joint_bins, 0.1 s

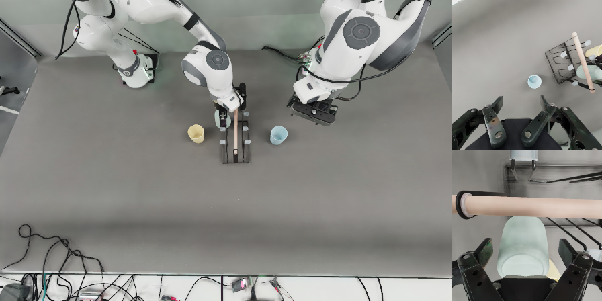R joints 56 22 0 -111 0 133 -33, 343 -9 130, 0 0 -100, 100 0 0, 85. L joints -40 -9 12 -126 2 117 -4, 442 292 290, -1 1 -100, -41 -91 0, 85. Camera 802 33 940, -34 -4 -94, 0 100 -4

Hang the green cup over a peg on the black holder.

128 128 128 128 128 127 128 255 128 128 128 128 128 128 128 255
